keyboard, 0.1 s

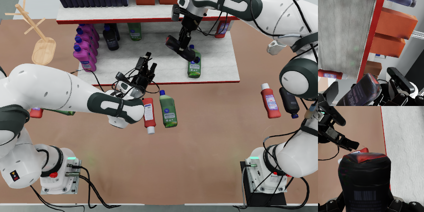R 92 746 581, -32 87 -38, 4 42 91, 71. L -33 747 533, 43 -14 89, -26 -97 -2, 88. Camera 1044, 0 93 36, 100 0 0

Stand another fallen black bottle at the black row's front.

R> a3 r5 s3 k3 e3 j1 x40 L> d7 r7 s10 i1 e2 j1
